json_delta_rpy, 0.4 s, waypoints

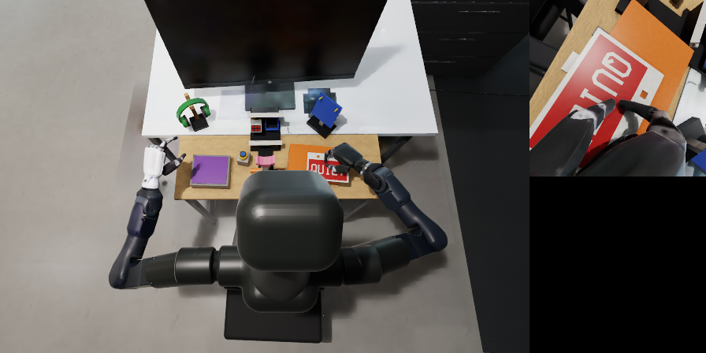R 380 -199 95, 4 52 -85, 87 40 29, 5, tips 15 102 167, 16 126 181, 0 92 117, -19 97 119, -36 103 117. L 388 323 245, 67 -69 -28, 58 25 77, 56, tips -5 84 166, -4 155 177, 10 97 113, 24 100 112, 41 104 109. Camera -16 19 1138, 31 1 -95, 0 -100 -1

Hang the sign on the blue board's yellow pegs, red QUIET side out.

{"right": {"position": {"x": -5.2, "y": -9.0, "z": -3.5}, "rotation": {"roll": -1.0, "pitch": 0.9, "yaw": -0.2}, "grip": 0.03, "thumb": {"thumb_x": 0.0, "thumb_y": -0.3, "thumb_z": 0.1}, "index": {"index_x": 0.0, "index_y": 0.1, "index_z": 0.1}}, "left": {"rotation": {"roll": -0.1, "pitch": -0.1, "yaw": 0.0}, "grip": 0.63, "thumb": {"thumb_x": 0.0, "thumb_y": 0.3, "thumb_z": 0.0}, "index": {"index_x": 0.1, "index_y": -0.5, "index_z": 0.0}, "little": {"little_x": 0.0, "little_y": 0.0, "little_z": -0.1}}}
